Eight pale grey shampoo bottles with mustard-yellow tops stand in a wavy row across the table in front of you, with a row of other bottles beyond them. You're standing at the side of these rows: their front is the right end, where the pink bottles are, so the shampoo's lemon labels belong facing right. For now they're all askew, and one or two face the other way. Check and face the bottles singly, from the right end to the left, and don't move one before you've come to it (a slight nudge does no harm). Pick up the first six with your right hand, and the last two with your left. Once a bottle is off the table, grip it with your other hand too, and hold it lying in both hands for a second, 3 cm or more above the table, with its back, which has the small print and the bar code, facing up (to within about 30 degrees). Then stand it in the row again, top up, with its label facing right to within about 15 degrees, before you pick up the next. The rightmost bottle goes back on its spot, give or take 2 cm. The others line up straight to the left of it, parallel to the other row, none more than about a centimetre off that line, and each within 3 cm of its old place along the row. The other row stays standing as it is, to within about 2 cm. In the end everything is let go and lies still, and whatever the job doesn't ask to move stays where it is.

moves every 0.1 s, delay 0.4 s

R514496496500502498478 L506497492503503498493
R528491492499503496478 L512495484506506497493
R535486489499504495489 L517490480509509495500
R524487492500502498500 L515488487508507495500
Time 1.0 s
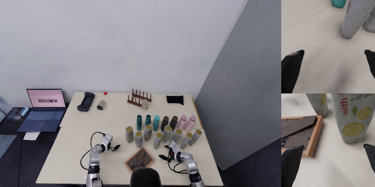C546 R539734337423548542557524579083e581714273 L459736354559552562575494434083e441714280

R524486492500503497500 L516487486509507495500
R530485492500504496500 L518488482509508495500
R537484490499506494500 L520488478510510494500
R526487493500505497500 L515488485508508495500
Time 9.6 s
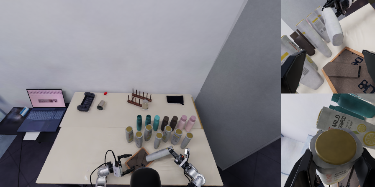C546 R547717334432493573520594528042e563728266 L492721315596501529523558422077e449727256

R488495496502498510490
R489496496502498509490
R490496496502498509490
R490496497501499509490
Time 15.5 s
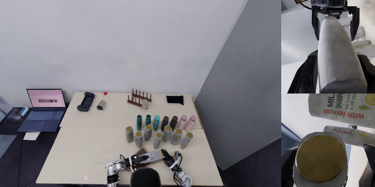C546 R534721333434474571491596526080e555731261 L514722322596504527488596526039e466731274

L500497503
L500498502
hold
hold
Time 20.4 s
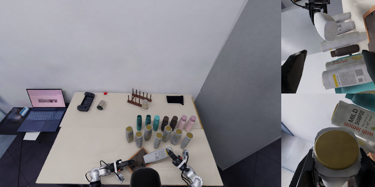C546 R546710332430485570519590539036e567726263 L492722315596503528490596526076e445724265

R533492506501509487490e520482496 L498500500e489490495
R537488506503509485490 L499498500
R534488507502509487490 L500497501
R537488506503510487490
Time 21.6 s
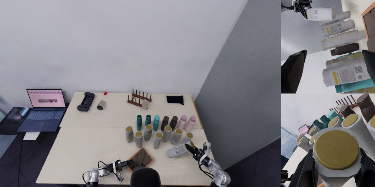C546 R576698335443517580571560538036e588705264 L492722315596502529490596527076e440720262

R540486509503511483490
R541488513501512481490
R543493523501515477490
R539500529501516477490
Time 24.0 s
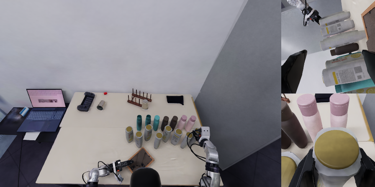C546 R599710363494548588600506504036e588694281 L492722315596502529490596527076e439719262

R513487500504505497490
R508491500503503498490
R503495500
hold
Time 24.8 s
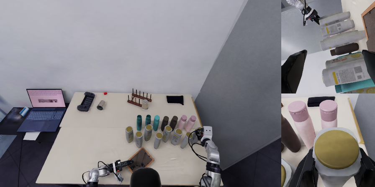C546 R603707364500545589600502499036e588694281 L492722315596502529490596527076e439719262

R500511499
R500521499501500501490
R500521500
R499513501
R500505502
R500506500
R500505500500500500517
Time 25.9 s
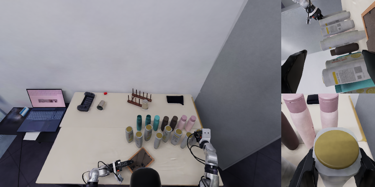C546 R603714363500543590600502499039e588698279 L492722315596502529490596527076e439719262

R499511498497500501500
R499510498497500501500
R499504490497501501500
R500497482
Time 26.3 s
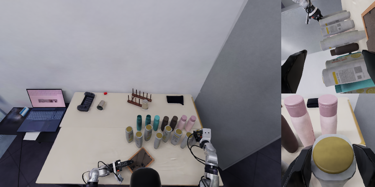C546 R603712364500541591600501499051e588698279 L492722315596502529490596527076e439719262

R498484474
R496473471
R496477479503499501500
R495468479502494500500
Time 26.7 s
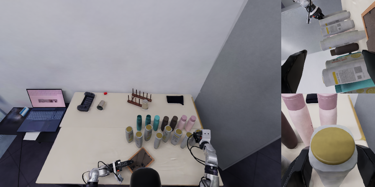C546 R603715360501545589600501498051e589698276 L492722315596502529490596527076e439719262

R497461474501491498500
R482466477502485500510
R467474486506482503510
R471484494506486503505
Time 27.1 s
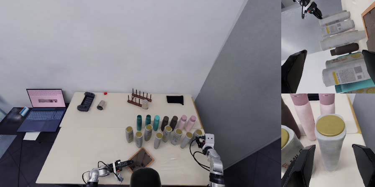C546 R603709351500545589600501500051e591695268 L492722315596502529490596527076e439719262

R474495496503486503500
R476502499502486502500
R478506499501487501500
R487510501500491500500
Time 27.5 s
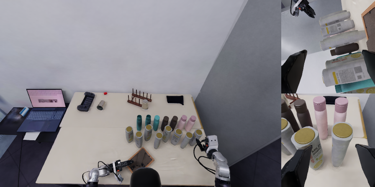C546 R596700345484542589598501517060e593692263 L492722315596502529490596527076e439719262

R493513503499494499500
R498513504498496499500
R500512504498497499500
R501510503
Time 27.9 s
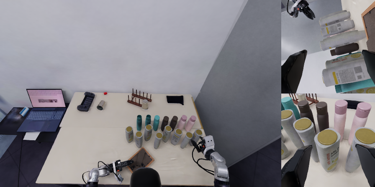C546 R589700344470540587595503531060e592692263 L492722315596502529490596527076e439719262

R501509503499498499500
R501508503499498499500
R501509503499498499500
R501506502
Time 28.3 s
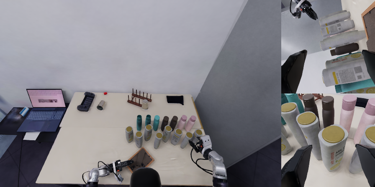C546 R587705346465543584593503537060e592693264 L492722315596502529490596527076e439719262

R502503501
R502501500
R502499500
R502499500
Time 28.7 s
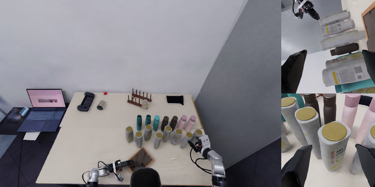C546 R586707347463544582592502540060e592693265 L492722315596502529490596527076e439719262

R502499500
hold
hold
hold
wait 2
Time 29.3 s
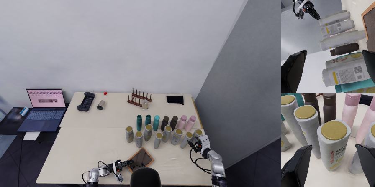C546 R587708347464544582592502540060e592693266 L492722315596502529490596527076e439719262

hold
R497505508
R494511516
R492516520
R493520519
R494517516
R495514513
R497510508
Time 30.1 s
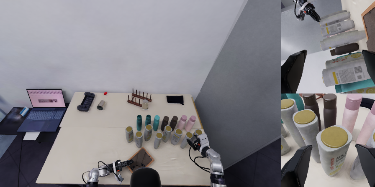C546 R585709352463542583591502540060e591694269 L492722315596502529490596527076e439719262

R497507506
R498503503500500500460
R498501502500500500460
R499500501500500500469
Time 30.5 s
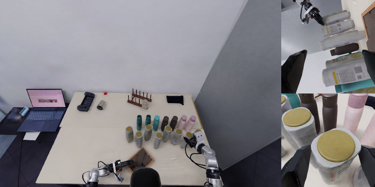C546 R583713356463543582592502540060e590696274 L492722315596502529490596527076e439719262

R499501501500499500472
R499500501500499500472
R499500501500500499472
R499488501 L500500500485500495500
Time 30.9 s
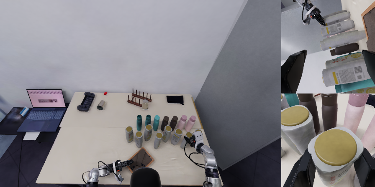C546 R582714357463544582592502540043e590697275 L492722315596502529490596527076e439719262

R499475500 L500500500471500491500
R498463500503501503490 L501498499462500487500
R496452502508502506490 L501496499460500487500
R495455494506503510490 L501496501460499486500
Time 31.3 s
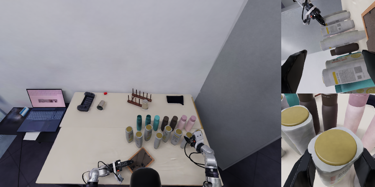C546 R583714357464545582592502540043e590696275 L492722315596503529491597523076e438718262

R494461486503504513490 L501497502459499486500
R489474478500500518490 L501498502459499486500
R485482476499497521490 L500498502459499486500
R480490479501494523490 L501499501473499490500
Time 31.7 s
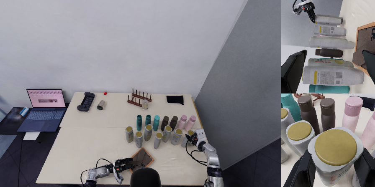C546 R583704356465542584593506535043e591693274 L492722315596504528503597476076e435713264

R475495482502492523490 L501499501487499494500
R472499485502492523490 L501499500497500499500
R471500486501492523490
R469501487500492523490
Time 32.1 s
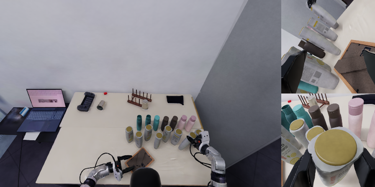C546 R581701349459539582591526533043e591694271 L492722315596503529516578440076e432707266

R469502488500492523490
R469503488499493524490
R468504489499494524490
R467504489498494524490
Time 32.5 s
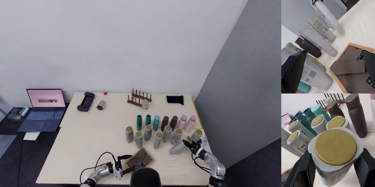C546 R571705343443526578576554537043e589703267 L492722315596502529518573434076e431706266

R467504490498494524490
R466506490498494524490
R466506490498495524490e473528497
R466505491498495524490e470528497
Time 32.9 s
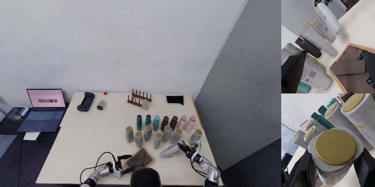C546 R562709339435513575556574537043e584712265 L492722315596502529518573434076e431706266

R466505490498495524490
R477499493501496516490
R478498493501496515490
R479498494501497515490
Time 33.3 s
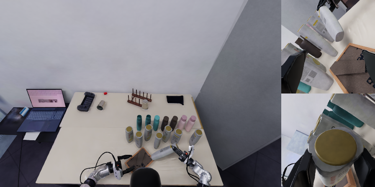C546 R551715336431499572532589532043e576720263 L492722315596502529518573434076e431706266

R476499493500496517490
R482495494502496512490
R485494495502497511490e483507501
R486494495502497511490e482507501
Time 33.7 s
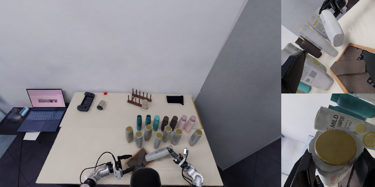C546 R544719335432490572516595528043e569726261 L492722315596502529518573435076e431706266

R485495494501497511490
R488496495501497509490
R487496495501497509490
R486495495502497510490
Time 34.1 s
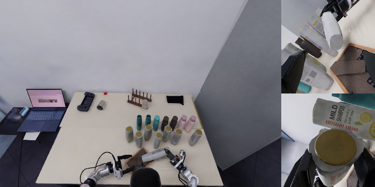C546 R540719334433483572504596527043e563728260 L492722315596502529518573435076e431706266

R486494495502497509490
R490493496503497507490
R492492496503497505490e493502502
R493492497503497505490e494502503
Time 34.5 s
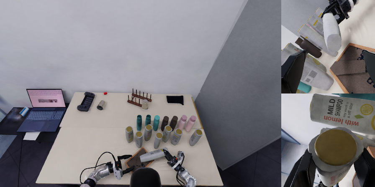C546 R538721333434480573498597524043e560730260 L492722315596502529518573435076e431706266

R493491497503497504490
R494492497503497503490
R493491497503497503490
R494491497503497503490
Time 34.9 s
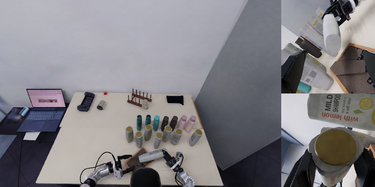C546 R537721333435478573494597524043e558730260 L492722315596502529518573435076e431706266

R496492498503498503490
R497495499
R499498499
hold
